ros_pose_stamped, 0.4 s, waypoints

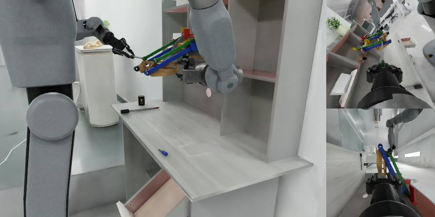R 471 9 285, -1 100 -2, 3 2 100, 41. L 383 319 312, 50 -72 -48, -70 0 -72, 15. Camera 25 -881 410, 38 88 -28, 92 -40 0
right_pose: {position: {x: 0.4706, y: 0.0094, z: 0.2849}, orientation: {x: -0.007, y: -0.713, z: -0.701, w: 0.012}}
right_gripper: {position: 0.0411}
left_pose: {position: {x: 0.3834, y: 0.3193, z: 0.3124}, orientation: {x: 0.492, y: -0.707, z: 0.508, w: 0.001}}
left_gripper: {position: 0.0150}

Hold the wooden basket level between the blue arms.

right_pose: {position: {x: 0.4705, y: 0.0094, z: 0.2849}, orientation: {x: -0.007, y: -0.712, z: -0.702, w: 0.012}}
right_gripper: {position: 0.0000}
left_pose: {position: {x: 0.3825, y: 0.3071, z: 0.3126}, orientation: {x: 0.493, y: -0.707, z: 0.508, w: 0.001}}
left_gripper: {position: 0.0000}
